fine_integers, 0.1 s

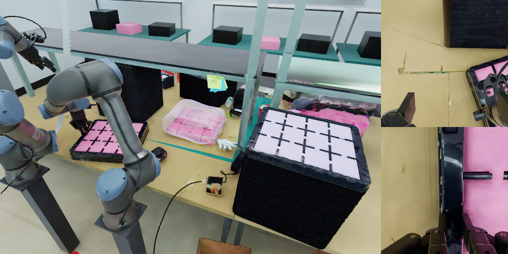R 351 222 64, 0 0 -100, 29 -96 0, 19. L 376 360 437, 50 0 -86, -1 -100 -1, 87. Camera -401 -793 877, 75 31 -58, 38 -93 0
35102,22230,6351,31083,4545,-20,1946,37636,35974,43666,-30247,194,-8171,8732

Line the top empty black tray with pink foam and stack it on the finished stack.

34784,21289,10308,31119,4565,14,42,37636,35974,43667,-30246,194,-8171,8735
